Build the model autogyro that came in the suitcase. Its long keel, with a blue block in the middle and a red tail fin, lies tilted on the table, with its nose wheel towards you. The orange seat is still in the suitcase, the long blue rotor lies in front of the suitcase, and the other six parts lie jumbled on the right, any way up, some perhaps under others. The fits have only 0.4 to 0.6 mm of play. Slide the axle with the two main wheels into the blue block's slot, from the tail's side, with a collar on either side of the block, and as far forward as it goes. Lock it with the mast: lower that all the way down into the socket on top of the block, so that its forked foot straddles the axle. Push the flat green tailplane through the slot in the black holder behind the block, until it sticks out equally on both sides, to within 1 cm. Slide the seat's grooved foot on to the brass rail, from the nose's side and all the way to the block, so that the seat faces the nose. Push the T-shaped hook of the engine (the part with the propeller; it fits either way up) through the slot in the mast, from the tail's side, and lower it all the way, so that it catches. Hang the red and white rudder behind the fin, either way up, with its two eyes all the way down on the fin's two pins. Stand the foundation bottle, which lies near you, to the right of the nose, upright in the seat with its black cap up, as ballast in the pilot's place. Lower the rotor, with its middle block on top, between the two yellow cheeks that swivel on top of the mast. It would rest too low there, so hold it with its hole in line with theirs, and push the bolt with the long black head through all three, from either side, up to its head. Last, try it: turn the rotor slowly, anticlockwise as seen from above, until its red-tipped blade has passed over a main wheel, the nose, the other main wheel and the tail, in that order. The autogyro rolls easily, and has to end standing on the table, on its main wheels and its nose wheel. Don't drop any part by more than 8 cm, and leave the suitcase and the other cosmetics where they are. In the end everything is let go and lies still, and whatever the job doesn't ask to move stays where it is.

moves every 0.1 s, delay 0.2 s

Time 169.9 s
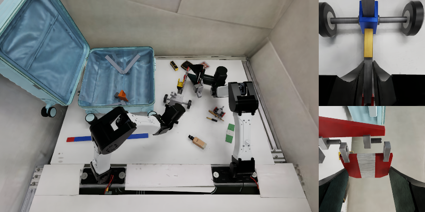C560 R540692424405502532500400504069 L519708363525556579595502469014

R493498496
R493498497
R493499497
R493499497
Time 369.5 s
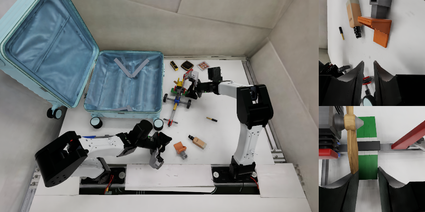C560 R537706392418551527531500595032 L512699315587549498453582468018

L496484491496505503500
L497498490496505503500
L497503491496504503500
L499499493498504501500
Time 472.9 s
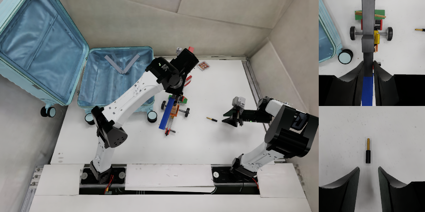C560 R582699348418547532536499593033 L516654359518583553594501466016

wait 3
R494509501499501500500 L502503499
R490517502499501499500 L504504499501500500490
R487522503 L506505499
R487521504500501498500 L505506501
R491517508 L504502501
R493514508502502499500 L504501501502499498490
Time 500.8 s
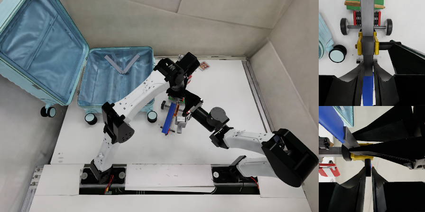C560 R527661361430497571499400495010 L519665359516590540594498466016

R491504498 L506497498501502497490
R494504500 L504497500501502498490
R496504501499498501491 L502498502501501498490
R497504501 L502497502
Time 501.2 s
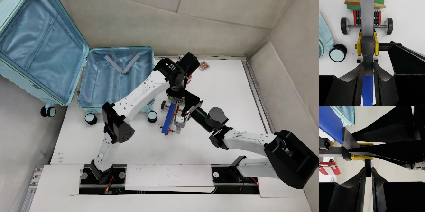C560 R527661360432498573499400495010 L518665359516591539594498466016

R496504501 L502497501
R496504501 L502497501
R496504500 L502497501
R496504500 L502498501
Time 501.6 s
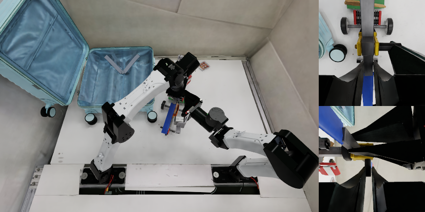C560 R527661361431497573499400495010 L518665359516591539594498466016

R496504500 L502497501
R497504500 L502498501
R497503500 L502497500
R497504499 L502497500
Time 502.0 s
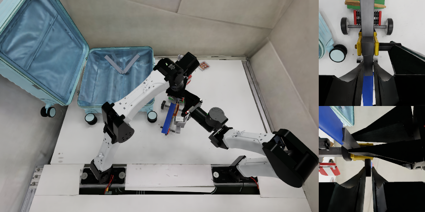C560 R527661361431497573499400495010 L518665359516591539594498467016

R497503499 L502497499
R497503499 L502497499
R497503499 L502497499
R497503499 L502497499
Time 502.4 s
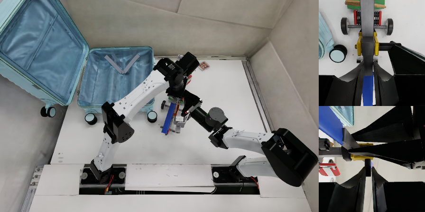C560 R527661361431496573500400495010 L518665359516591539594498467016

R497503499 L502498499
R497503499 L502497499
R498503499 L502497499
R498503499 L502497499
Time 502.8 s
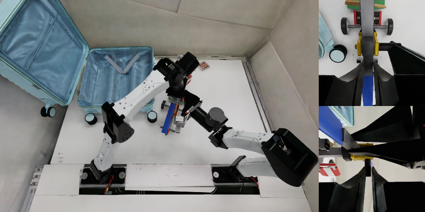C560 R527661361431496573500400495010 L518665359516590540594498467016

R497503499 L501498500501501499521
R497503498 L501498500500500499521
R498503498 L501498500500500499519
R500503500 L494495504503499502500
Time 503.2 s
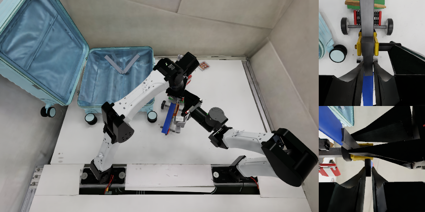C560 R526661361431496572500400495010 L519666359517591538594496466025

R500503500 L493489500504499502500
R500503500 L493483495504500502500
R500503500 L491475491504500502500
R500503500 L490469487504500502500
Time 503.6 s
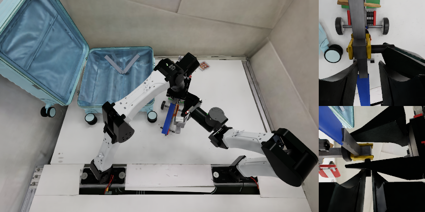C560 R526661361430496571500400495010 L520666358519591537594495466036

R501503500 L490467486504500502500
R501503501 L489465485505499501500
R501503501 L489466486505499501500
R502503501 L489467486505499501500
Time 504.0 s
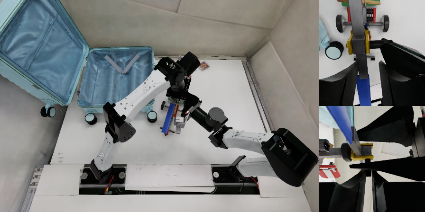C560 R525661360429496571500400495010 L519664356518592535594495466036

R503503502499503499491 L490467487505500500500
R503503502499504499491 L490469487505500500500
R504503503499504499491 L489470488505500500500
R504503503499504499491 L489471489506500501500
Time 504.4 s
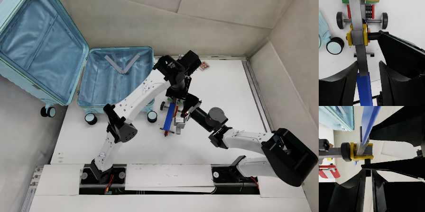C560 R525661360428496569500400495010 L519660354517592535594495466037

R505503503499504499491 L486475492506499502500
R505503504499504499491 L481481499506498504500
R505503504499504499491 L479486502505497505500
R505503504499504499491 L479487502505497506500
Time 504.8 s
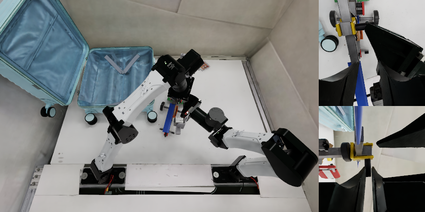C560 R525661360428496569500400495010 L522656350522591535593491464036

R505503503499504499491 L479487502505497505500
R505503503499504499491 L479487502505497506500
R505503503499503499491 L479488503505497506500
R504502503 L479489503505497506500
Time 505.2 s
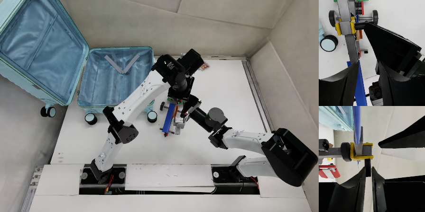C560 R525661360429496570500400495010 L522656350523591535593491464036

R504502503 L480492504505497506500
R504501503 L482497505504497507500
R504501502 L484497505504498506500
R504501502 L488495504504498504500
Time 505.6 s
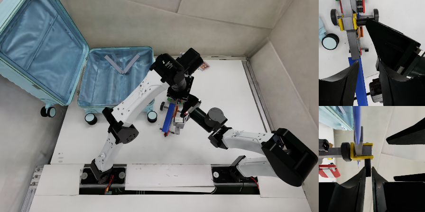C560 R525661360429496571500400495010 L520654349521591536593493464036

R503501502 L493494504503499501500
R503501502 L496494503
R503501502 L498494502
R503501501 L499495501
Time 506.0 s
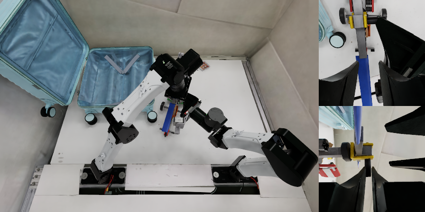C560 R525661360430496571500400495010 L517654350516591538594498466036

R502501501 L501498500
hold
hold
L502502501
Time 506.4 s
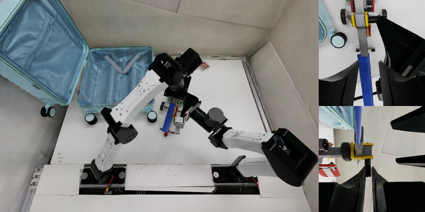C560 R525661360430497571500400495010 L517653350517591539594497465036

L502502501
L503502501
L503502501
L503501501
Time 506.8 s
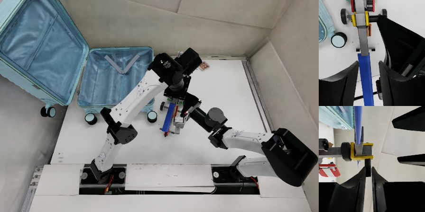C560 R525661360430497571500400495010 L517652350517590539594497465036

L503501500
L502501500
R500501500500500500517 L489497506500499499500
R500501500500500500517 L476493512501498500500
R500501500500500500515 L463488517501497500500
R500496499 L457480518503497498500
R500495499 L456480514503498498500
R500495499 L459484509502499498500
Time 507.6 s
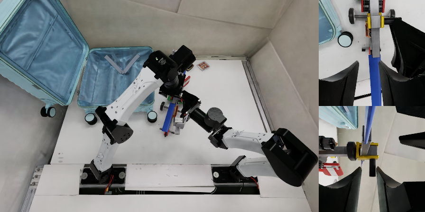C560 R525663360430500571498400498027 L508651354514591540595498469036

R507494494502501503500 L460487506502500498500
R514493489502501503500 L460490506502500499500
R520493486502502504500 L461492505502500499500
R521490487500502505500 L460492503502500499500
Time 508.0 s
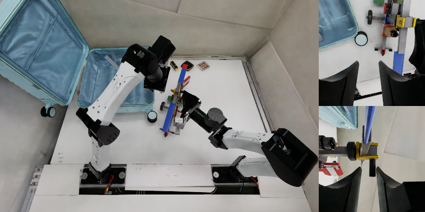C560 R526663359430499571499400497027 L495647357514590541596498472036

R520487490498503507500 L460494501502500499500
R520485494496503508500 L461495499502500499500
R517476498495504511500 L460497497503500499500
R515467502495504514500 L460498495503500499500
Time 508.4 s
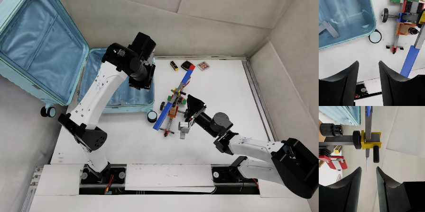C560 R531665355431502572499400501027 L480645357512589543597499475036

R512465503495504515500 L462500494503500499500
R509461508494504515500 L463501493503500499500
R507457511494505515500 L463504491503500500500
R505455513494505515500 L465507490503500500500
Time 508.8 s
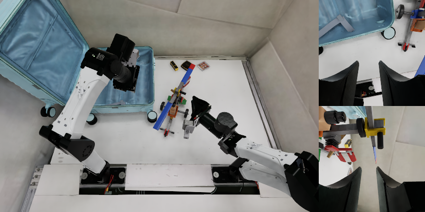C560 R537666354434507575504401514027 L466644355511588546598499479036

R504458514493505514500 L465508488503500500500
R503462515491505513500 L466509486503500500500
R502463516492505513500 L468510486503500500500
R502464518489506513500 L481508492
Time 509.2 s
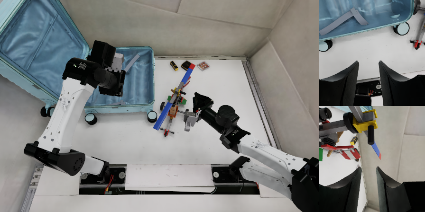C560 R538663358437514577512404527027 L453646350508587548598501482036

R501467519486507513500 L494505499
R503468519484508513500 L503503505501503499500
R503467518484508513500 L505505506499503499500
R505470515483509513500 L505506505
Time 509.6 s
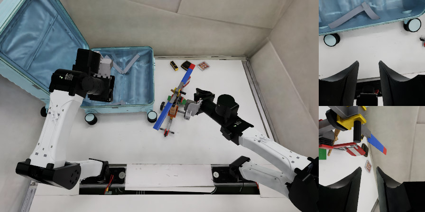C560 R540660363442525578522413545027 L445647346506585552599502484036

R506471513483510513500 L504505503
R505471510483510513500 L503505503
R504471510483510513500 L502504502
R501471511483510513500 L501503501
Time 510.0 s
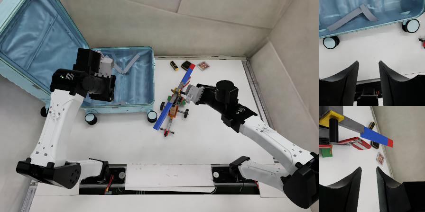C560 R542658367448538577531425558027 L446647347508586551598502483036

R498472512483510513500
R493473514483510512500
R490474515483510511500
R488476517483510511500
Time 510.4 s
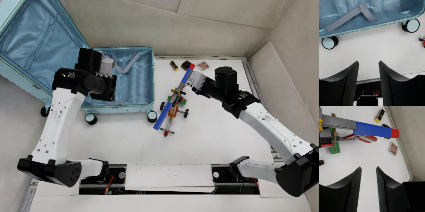C560 R544656370454552572544442569027 L446648347508586550598501482036

R489479516483511510500
R490481515483512510500
R489483513483512510500
R490484512484512509500
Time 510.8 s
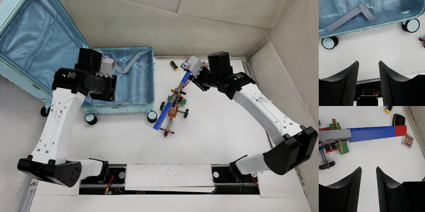C560 R541656376460567562555464575027 L446648347508586550598501482036

R491486510484513509500
R493484507490509508500
R493485505491509507500
R493485505492509507500
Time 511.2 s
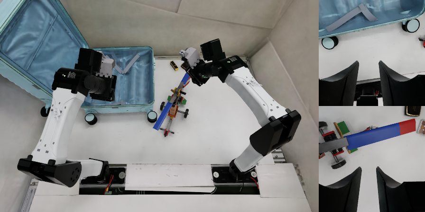C560 R539657379465579551566482573027 L446648347508586550598501482036

R491483508494509507500
R492486509494509506500
R493489506493510506500
R493488507493510506500
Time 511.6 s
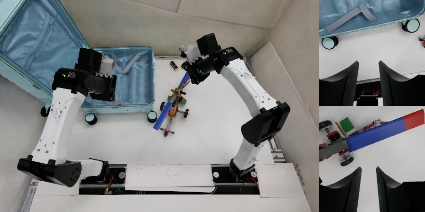C560 R538659379468585542572493569027 L446648347508586550598501482036

R494486506497507506500
R495484506501504505500
R495482505505501505500
R494479508507500505500
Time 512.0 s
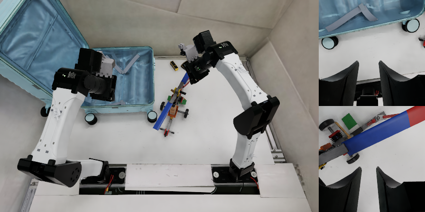C560 R538661378472589535578500562027 L446648347508586550598501482036

R493478511509500506500
R492478511509500506500
R493480511509499505500
R494482510508499504500
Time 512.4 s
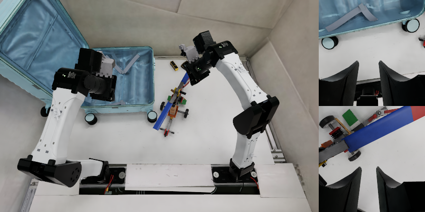C560 R538660378471589534579501562027 L446648347508586550598501482036

R496486508506499503500
R498491504504500502500
R500495501
hold
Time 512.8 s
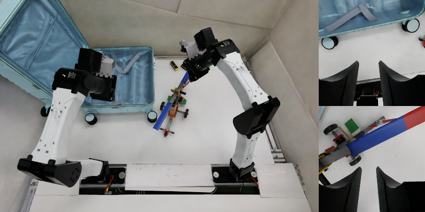C560 R537657380468586539578501562027 L446648347508586550598501482036

R502499498
R502499497
R502500497
R501500497
R501502498
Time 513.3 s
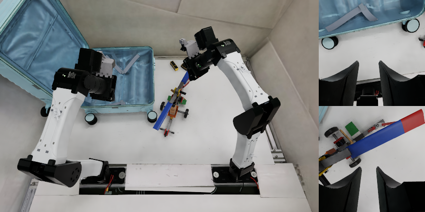C560 R536656381467585541578500562027 L446648347508586550598501482036

R501504499
R501504499
R501504500
hold
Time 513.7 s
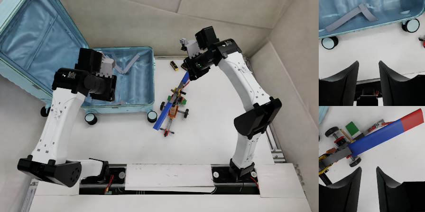C560 R536656380467585541578500562027 L446648347508586550598501482036

hold
R500507495501499501473
R499512489503498502473
R498521490503498502484
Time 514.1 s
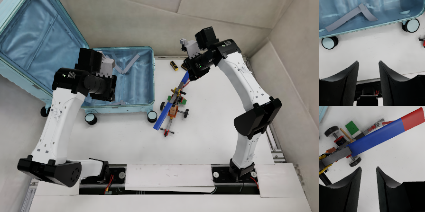C560 R537656380468586540578501562017 L446648347508586550598501482036

R495519498505498503500
R493520508507498504500
R493526509505499503500
R489519514504499503500
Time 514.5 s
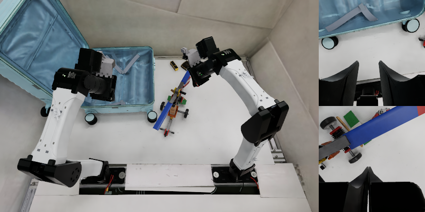C560 R539665376468586539578501562000 L446648347508586550598501482036

R484505521505499503500
R478495527506499503500
R474497528504499502500
R471502526
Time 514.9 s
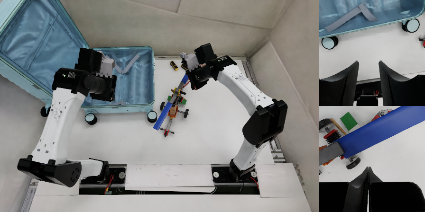C560 R537669378467585541578500562000 L446648347508586550598501482036

R470506521
R470506517
R471506514
R472506510
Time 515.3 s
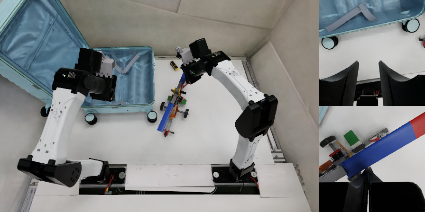C560 R530668386464583544578500563000 L446648347508586550598501482036

R472508507497500498500
R472509504497500498500
R471510502497501498500
R471510498497501497500
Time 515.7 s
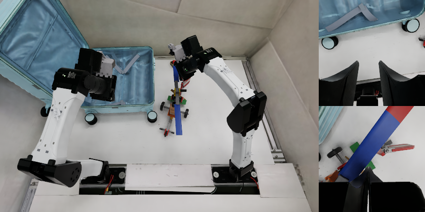C560 R521667389463582544577501564000 L446648347508586550598501482036

R471510497497501497500
R471510495497501497500
R473510493497501497500
R474511490497502497500
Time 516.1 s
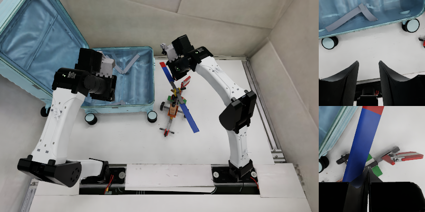C560 R514667389463582543577501564000 L446648347508586550598501482036

R475511488498502497500
R475511486498502497500
R475510485498501497500
R476510485498501497500
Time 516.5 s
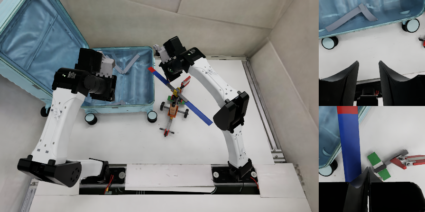C560 R506668385463583543577501564000 L446648347508586550598501482036

R478511484499502497500
R481511481499502497500
R482511479499502497500
R484509477
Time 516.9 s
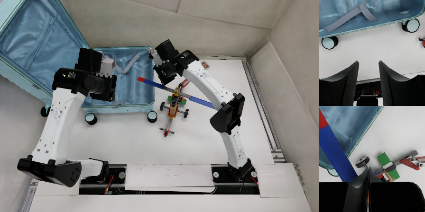C560 R499668381463583542576501564000 L446648347508586550598501482036

R485501478
R487494477503502501500
R489488477504502502500
R491486476504502502500
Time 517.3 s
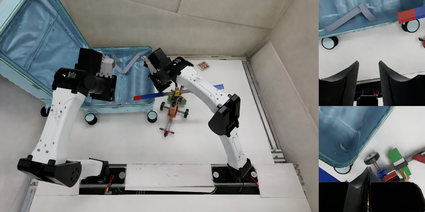C560 R495674373467586538576501565000 L446648347508586550598501482036

R492486477505502502500
R495490477504502502500
R498493476504502501500
R500493476504502501500
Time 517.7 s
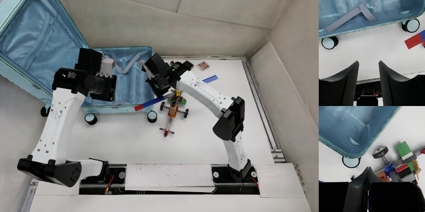C560 R494672365466586539576501564000 L446648347508586550598501482036

R501491477504502502500
R503491478504501502500
R505492479504501502500
R507493482504502501500
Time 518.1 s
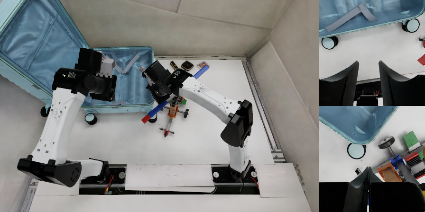C560 R495672357466586539577501564000 L446648347508586550598501482036

R507494484504502501500
R505494488503502501500
R502496493503501501500
R502496495503501501500
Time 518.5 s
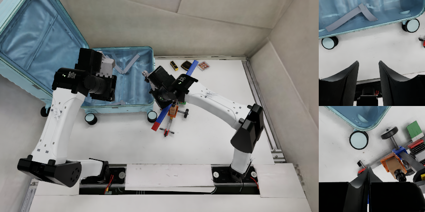C560 R499671350466585539577501564000 L446648347508586550598501482036

R502497495503501500500
R504497494
R504496493503501500500
R504496493
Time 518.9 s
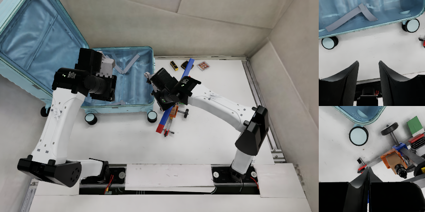C560 R501671349466585540577502564000 L446648347508586550598501482036

R503497494
R500496497
R499497499
R498498500
